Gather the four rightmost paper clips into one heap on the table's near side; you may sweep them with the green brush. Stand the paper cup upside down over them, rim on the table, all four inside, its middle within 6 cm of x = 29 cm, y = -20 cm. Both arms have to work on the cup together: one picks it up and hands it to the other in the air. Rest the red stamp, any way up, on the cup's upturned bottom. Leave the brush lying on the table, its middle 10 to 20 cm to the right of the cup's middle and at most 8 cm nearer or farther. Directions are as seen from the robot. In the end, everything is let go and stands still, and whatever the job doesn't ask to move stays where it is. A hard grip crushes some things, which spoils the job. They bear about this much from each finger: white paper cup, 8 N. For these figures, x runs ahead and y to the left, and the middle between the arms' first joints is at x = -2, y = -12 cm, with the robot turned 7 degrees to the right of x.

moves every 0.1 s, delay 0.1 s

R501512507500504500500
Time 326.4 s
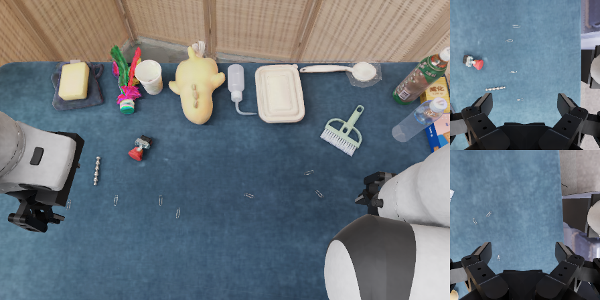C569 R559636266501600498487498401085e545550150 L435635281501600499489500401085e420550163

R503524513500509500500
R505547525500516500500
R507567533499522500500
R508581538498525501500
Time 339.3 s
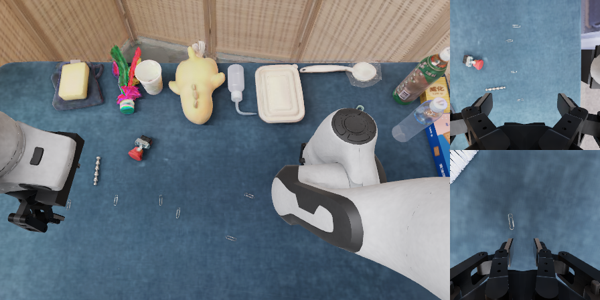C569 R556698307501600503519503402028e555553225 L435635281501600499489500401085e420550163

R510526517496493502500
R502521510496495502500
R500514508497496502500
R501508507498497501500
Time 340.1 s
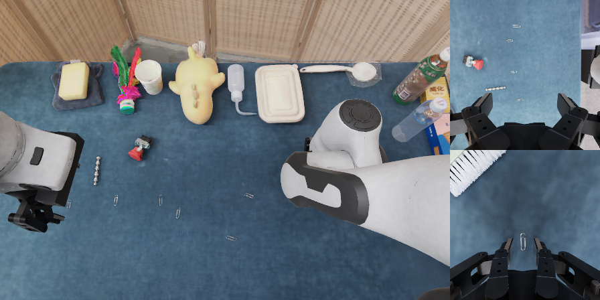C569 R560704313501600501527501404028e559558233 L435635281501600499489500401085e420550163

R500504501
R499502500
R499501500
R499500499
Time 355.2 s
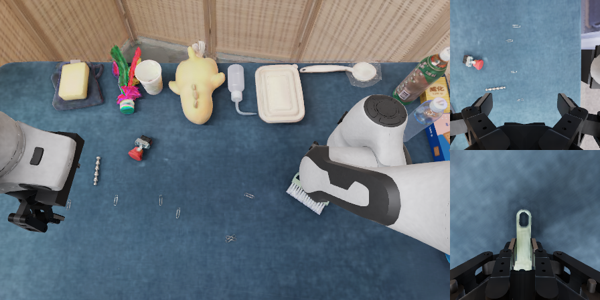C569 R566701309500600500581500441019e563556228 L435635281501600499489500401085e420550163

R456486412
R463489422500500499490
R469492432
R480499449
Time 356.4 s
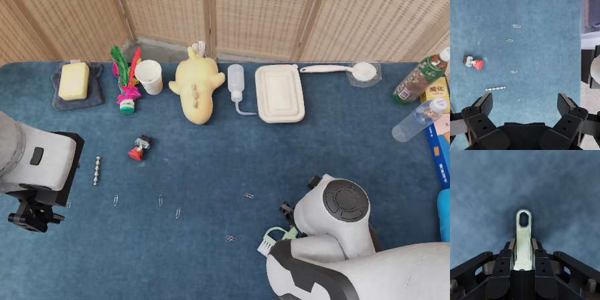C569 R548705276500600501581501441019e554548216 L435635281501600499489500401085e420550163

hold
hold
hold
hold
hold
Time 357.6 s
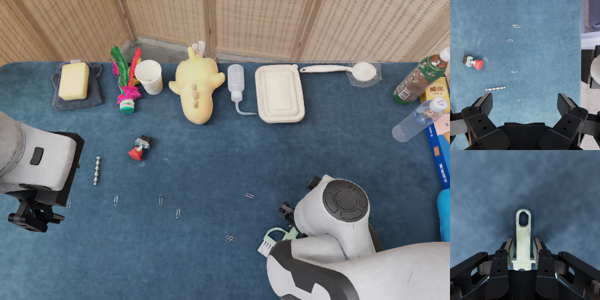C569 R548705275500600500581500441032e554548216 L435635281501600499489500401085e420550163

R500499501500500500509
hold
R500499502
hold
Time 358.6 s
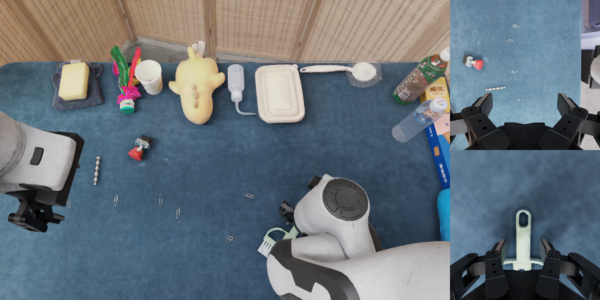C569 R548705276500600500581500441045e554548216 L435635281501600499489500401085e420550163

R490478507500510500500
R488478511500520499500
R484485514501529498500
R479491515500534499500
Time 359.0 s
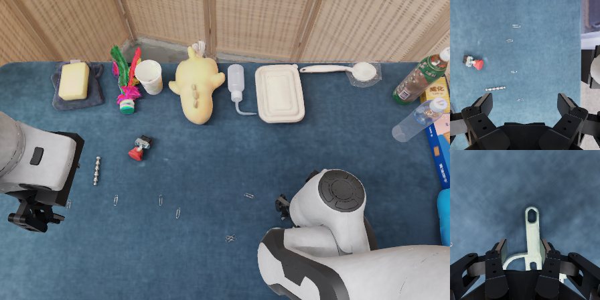C569 R545701278499600500574500432045e551547213 L435635281501600499489500401085e420550163

R475496517500536499483
R473499518500536499483
R473502520500537500486
R474505520499537500500
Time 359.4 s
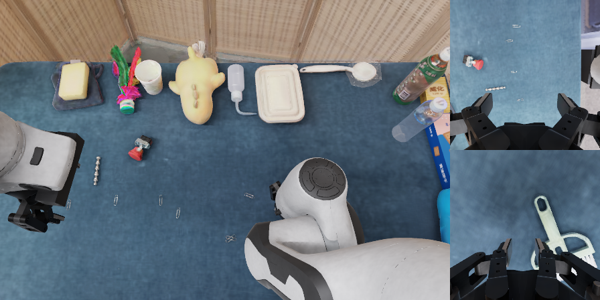C569 R537699283500600501546501411030e549547213 L435635281501600499489500401085e420550163

R475506521499537500500
R475507521499537500500
R475506522499537499500
R474506522499537499500
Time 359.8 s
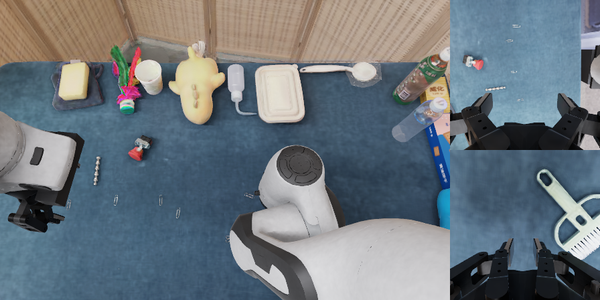C569 R529699288499600500510501401028e548549217 L435635281501600499489500401085e420550163

R475507522499537499500
R476508522499537499500
R483515517500527499500
R489521513500518499500
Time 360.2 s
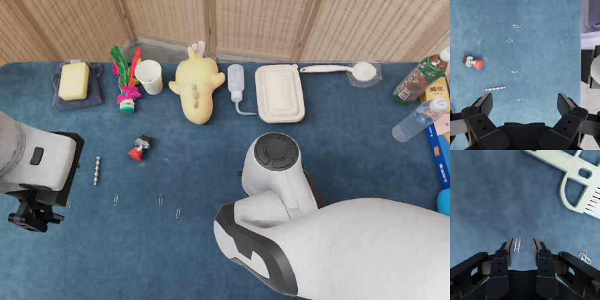C569 R521700294499600500474500403028e545551222 L435635281501600499489500401085e420550163

R496519508500509499500
R500515507500505499500
R501510507
R501505507
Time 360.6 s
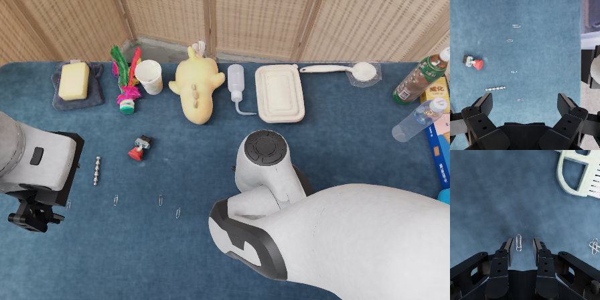C569 R519704295500600498464498407028e544553227 L435635281501600499489500401085e420550163

R501503506
R500502505
R500503504
R499503504
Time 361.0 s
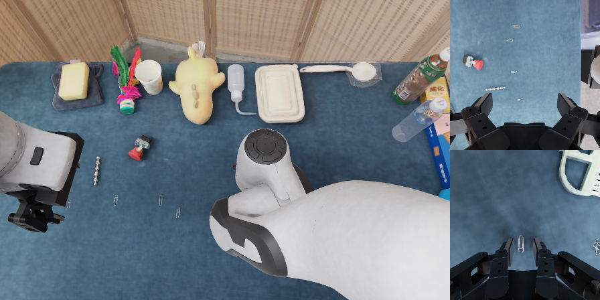C569 R519705295500600498463498407028e544554228 L435635281501600499489500401085e420550163

R499503503
R499503502
R500502501
R500502501
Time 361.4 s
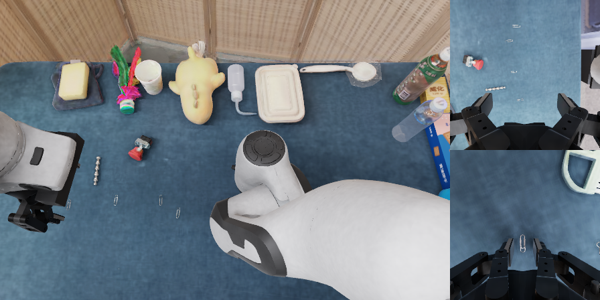C569 R519705296500600499463500407028e544555229 L435635281501600499489500401085e420550163

R500502501
R500503500
R500504500
R500505500
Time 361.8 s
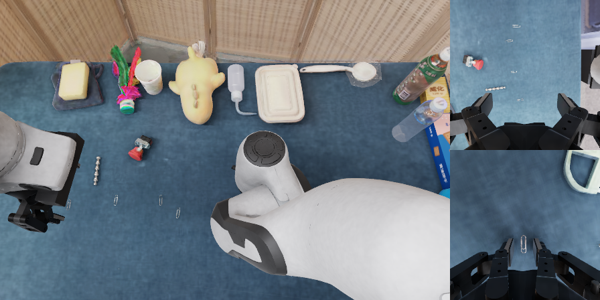C569 R519706296500600500463500407028e544555229 L435635281501600499489500401085e420550163

R500504500
R500503500
R500503500
R500503500
R500503500
R500503500
R500503500
R500503500
R500503500500500501472
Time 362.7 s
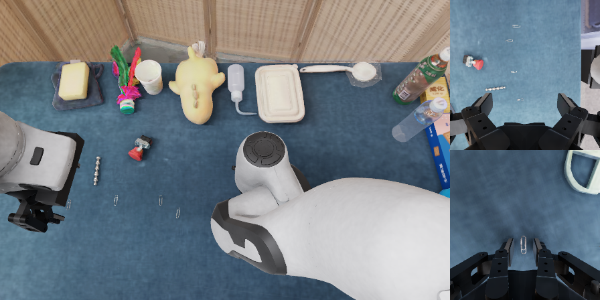C569 R519706296501600500463500407028e543555229 L435635281501600499489500401085e420550163

R500503500500500501472
R501503501500500501476
R502502501500501501485
R504501503500501501493
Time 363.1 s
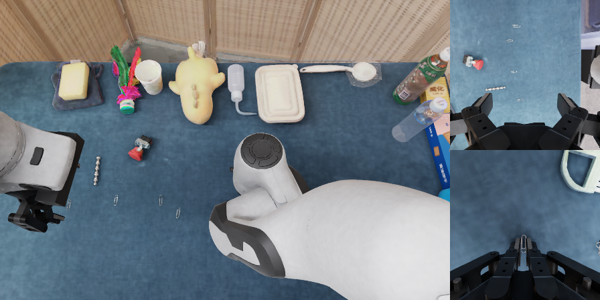C569 R518706296501600500464500407007e543555229 L435635281501600499489500401085e420550163

R504501502500501501493
R503501500500501501493
R502501499
R502501499
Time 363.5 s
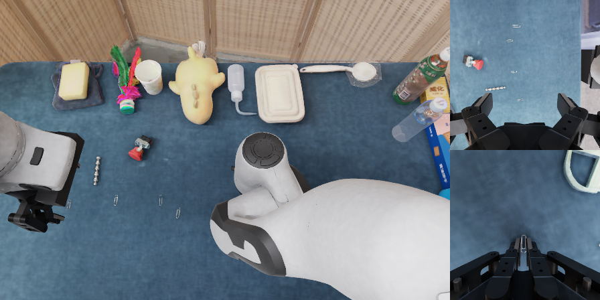C569 R518706296500600500463500407007e543555229 L435635281501600499489500401085e420550163

R502501499
R502501499
R500491496
R499481493
R494477484499489500493
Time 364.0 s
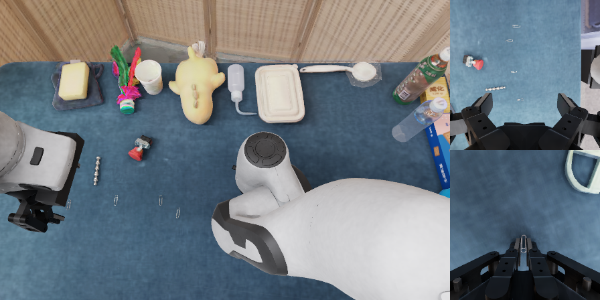C569 R519706297500600500462500407007e544555229 L435635281501600499489500401085e420550163

R490475476499478500493
R488477464499470499493
R488480457499467498493
R490483453499466498493
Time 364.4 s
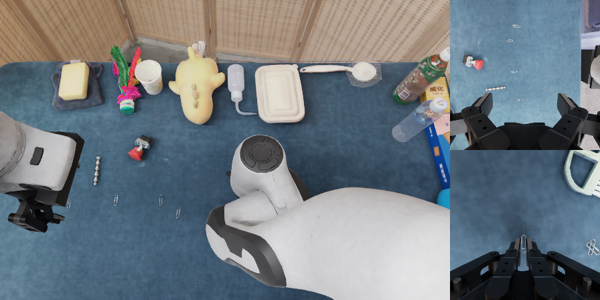C569 R515703293498600501480501402007e544553225 L435635281501600499489500401085e420550163

R490485453499465498493
R491485454500465498493
R491486456500465498493
R492487457501465498493
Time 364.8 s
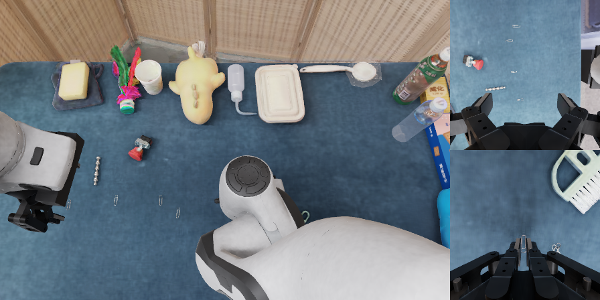C569 R509701280499600499518499402007e542549218 L435635281501600499489500401085e420550163

R492488459501465499493
R497496467502473499493
R501503476502481499493
R505505485502489499493
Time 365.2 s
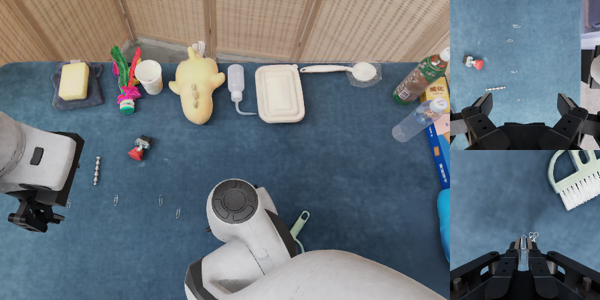C569 R505700272499600499543499410007e541547213 L435635281501600499489500401085e420550163

R506505490501493499493
R505504494501495499493
R505504496500497499493
R504504497500497499493
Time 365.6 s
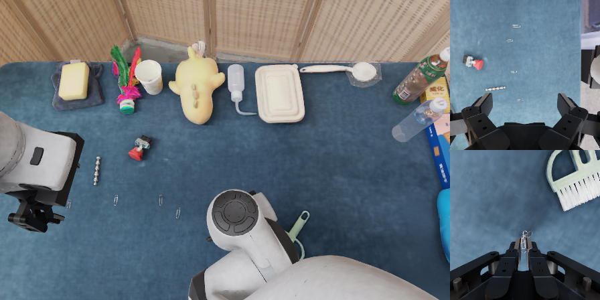C569 R505702269499600500548500412007e541547214 L435635281501600499489500401085e420550163

R504504497
R503503497
R502502497
R501501497
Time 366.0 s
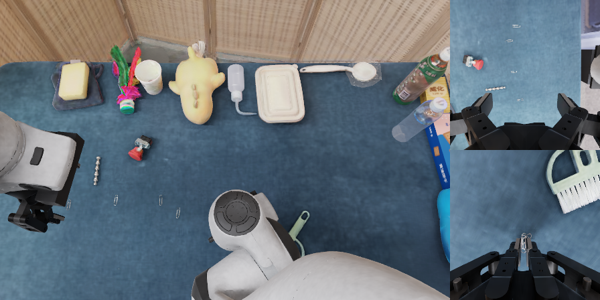C569 R506703269499600499549500413007e541548215 L435635281501600499489500401085e420550163

R501500497
R501500498
R501499498
R501499498
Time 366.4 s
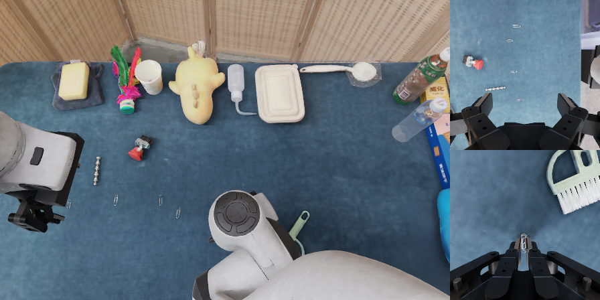C569 R506703269499600499550500413007e541548215 L435635281501600499489500401085e420550163

R501499498
R501499498
R501499498
R501499499
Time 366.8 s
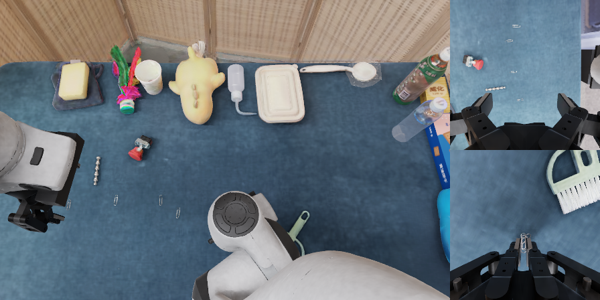C569 R506703269500600499550500414007e541548215 L435635281501600499489500401085e420550163

R501499500
R501498500
R501498500
R501498500
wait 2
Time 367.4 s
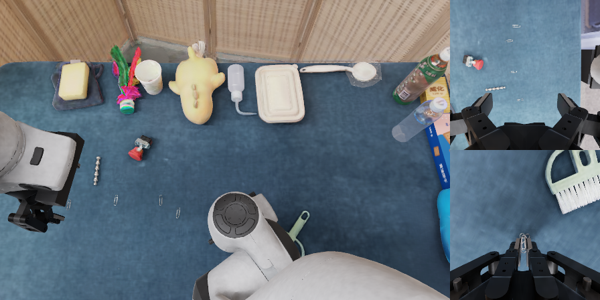C569 R506703269500600499550499413007e541548215 L435635281501600499489500401085e420550163

hold
hold
hold
hold
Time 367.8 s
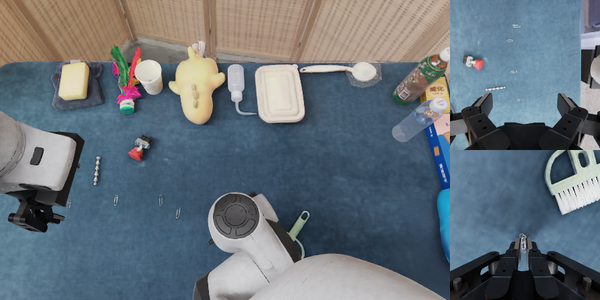C569 R507703269500600500550500413007e541548214 L435635281501600499489500401085e420550163

hold
R499500500500500500521 L502504510500495500500
R499500500500500500521 L503509520500491500500
R496490501500499500519 L506517541500482500500
R493479503500498500510 L509524561500475500500
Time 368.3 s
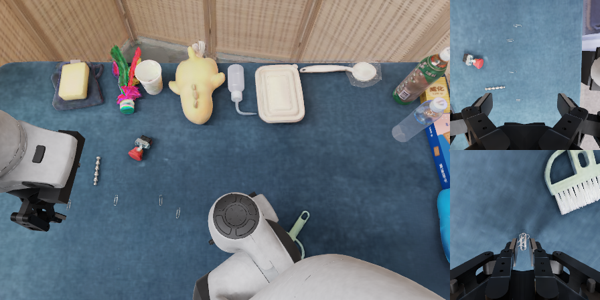C569 R506703269500600500550500413022e541547214 L435636282501600500493500400085e420549166

R483479508500488500500 L512530576499469500500
R477483512500478499500 L515535585498466500500
R469491517499471498500 L516538590498464500500
R463499520498467498500 L517539593498464499500
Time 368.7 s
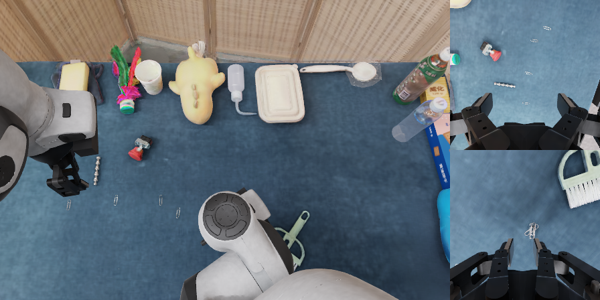C569 R500697271499600503562503422028e539547210 L437644301500600501526501403085e424544188

R458504522497465498500 L517538593498464499500
R455509523496465499500 L517537594499464499500
R453512524495465499500 L516537594499463499500
R453514525495464499500 L515537594500464500500
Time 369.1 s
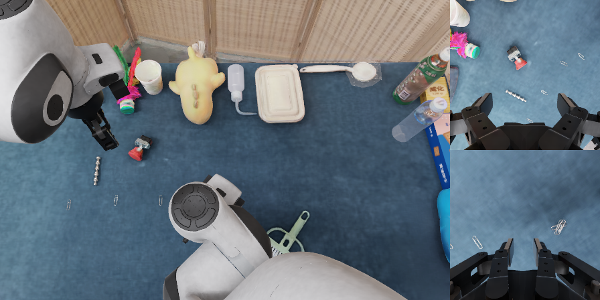C569 R490696275499600504582503443028e538548214 L441653321500600500555500416085e427543212

R454516525495464498500 L513537594500464501500
R455517525496464498500 L513538595500464501500
R465522520496474498500 L514538595501464501500
R476527516496483499500 L515539595501464501500
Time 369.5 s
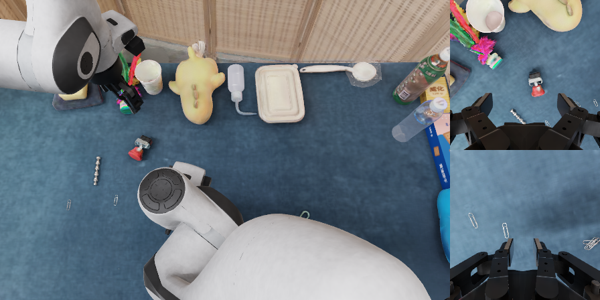C569 R477698281499600503597502474028e536553223 L444662344501600499581499441085e428551236

R487524511496491498500 L515539592500465502500
R496520509496494498500 L514538588499466502500
R499514509497496498500 L512540573499473502500
R500509508498497498500 L510542559499479502500
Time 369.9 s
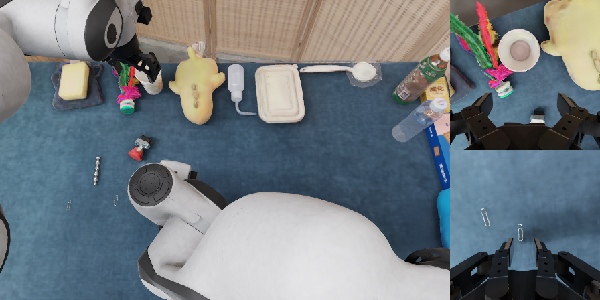C569 R473702282498600501599502483028e535557230 L447673366502600500596499472085e430565255

R500507508499497498500 L508540540499487502500
R500506507499497498500 L506536526499492502500
R500506506499498498500 L504523516499496501500
R499506504 L504511512
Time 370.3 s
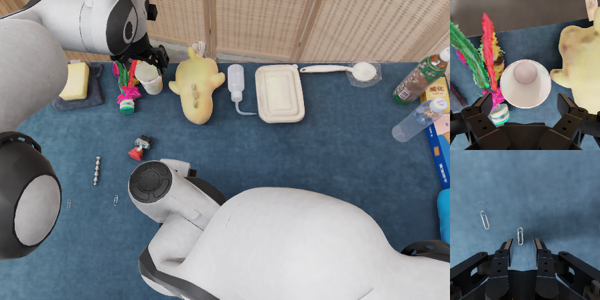C569 R473703283499600501599501485028e535558231 L448684376500600499599500485085e433577266

R499504502 L503502510
R499503500 L503498509
L503498507
R501500499 L503500506
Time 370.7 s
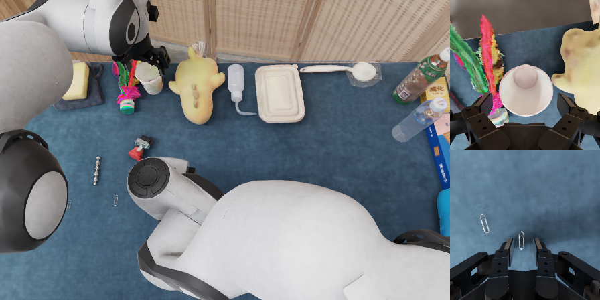C569 R472705284500600500599500486028e534559233 L448686377500600500599500485085e433579267

R501501500 L503502505
R501502500 L503503503
R501503500 L502503502
R500504500 L501502501
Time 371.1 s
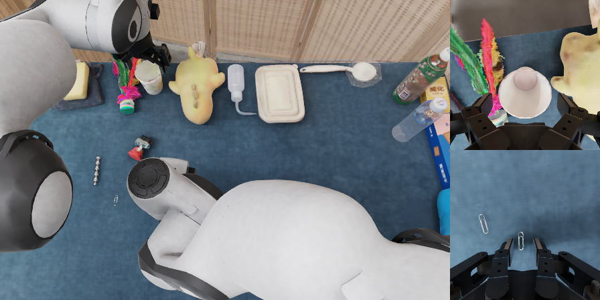C569 R473706284501600500599499486028e534560234 L449686379499600500599500486085e434580268

R499503500
R499502500
L499498499
L500498499
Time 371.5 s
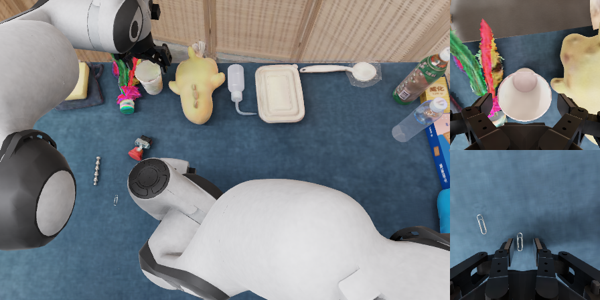C569 R473706284501600500599499486028e534560234 L449686379500600499599500487085e434581268

hold
hold
hold
hold
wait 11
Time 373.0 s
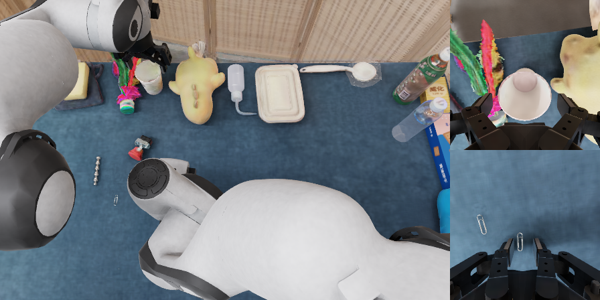C569 R473706284501600500599499486028e534560234 L449686379500600499599500487085e434581268

hold
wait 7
R499501500500501501472
R499501500500501501472
R500501499500501501476
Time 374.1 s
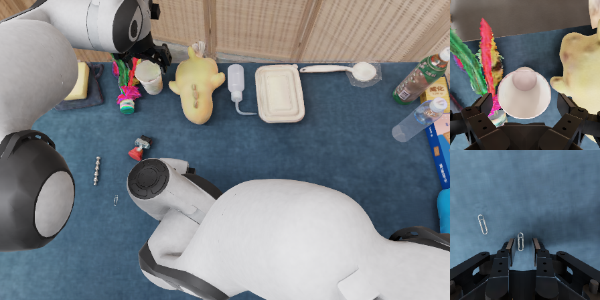C569 R472706284501600500599499486019e534560234 L449686379500600499599500486085e434580268

R502502499500501501485
R502502499500500500493
R502502499500500500493
R502502499500500500493
R502502499
R502502499
R502502499
R502502499
R508489496500503500493
R514476493500506500493
R533474483500516500493
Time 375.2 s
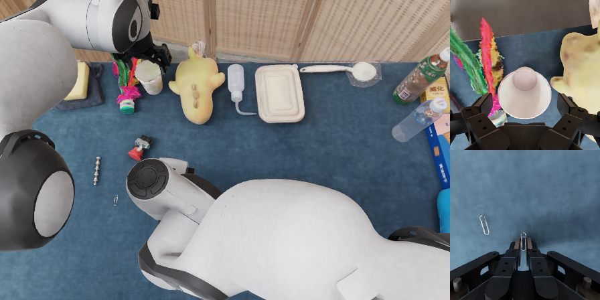C569 R472706284500600500599500484007e534559233 L449686379500600499599500486085e434580268

R552473473500526500493
R567475463500532499493
R574477458501535499493
R572480457502534499493
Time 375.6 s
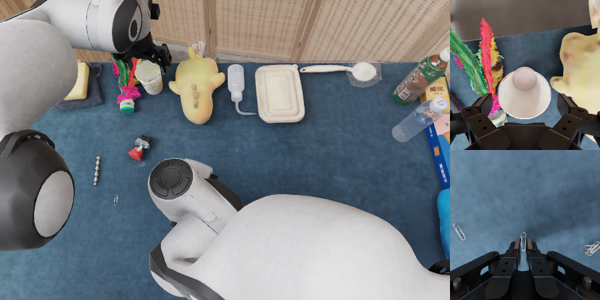C569 R484702280500600498592499461007e537554227 L449686379500600499599500486085e434580268

R569481459503533499493
R553490467503525499493
R539499475503518499493
R523502483503510499493
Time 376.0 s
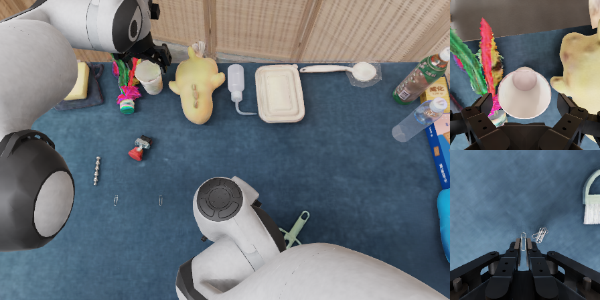C569 R501700271500600497577499436007e540548215 L449686379500600499599500486085e434580268

R512503489502506500493
R508502494502503500493
R506502496
R505502497
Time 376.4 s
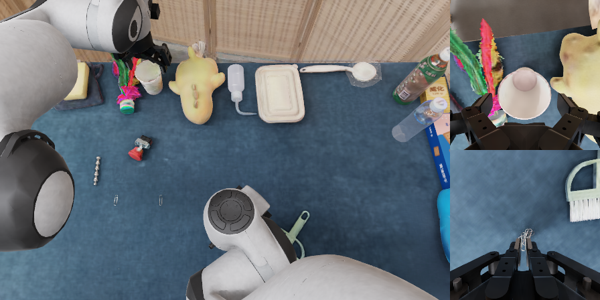C569 R505701269500600498572499431007e541547214 L449686379500600499599500486085e434580268

R504503496
R503502495
R502502495
R502501495
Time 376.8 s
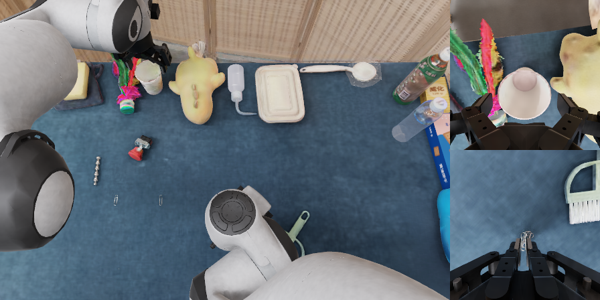C569 R505702269500600499572499431007e541548214 L449686379500600499599500486085e434580268

R502500496
R502500496
R502499496
R502499496
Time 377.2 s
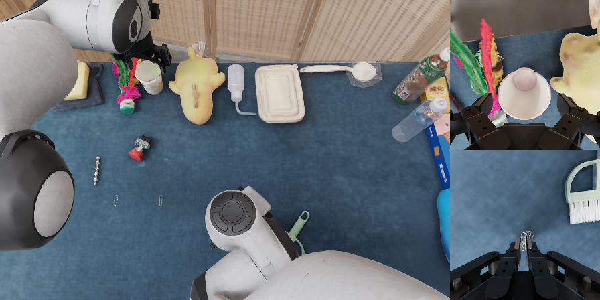C569 R505702269500600499572499430007e541548215 L449686379500600499599500486085e434580268

R502499497
R502498498
R502498499
R502497500
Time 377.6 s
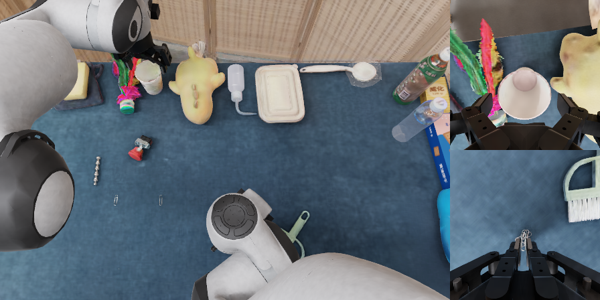C569 R505703268499600499572500430007e541548215 L449686379500600499599500486085e434580268

R501497501
R501497501
R501498500
hold
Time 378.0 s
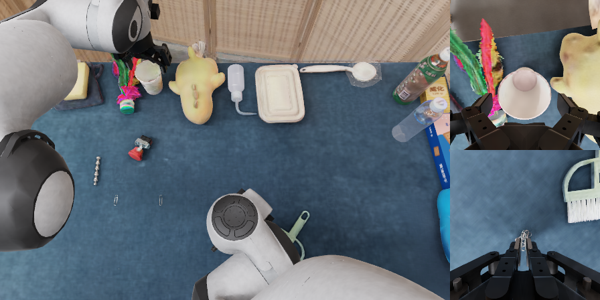C569 R506702268499600500572500430007e541548214 L449686379500600499599500486085e434580268

hold
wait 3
L499505501
L499510501
L499515502
